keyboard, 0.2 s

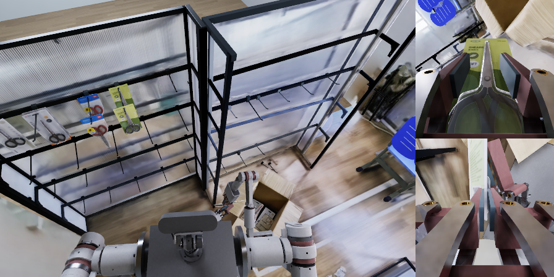R 110 1346 464, -20 98 -8, 32 -1 -95, 4. L 143 1418 471, 74 22 64, -48 84 27, 39. Camera 1995, 1 82 57, 100 -1 0

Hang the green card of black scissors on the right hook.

R> x4 L> d2 r2 w3
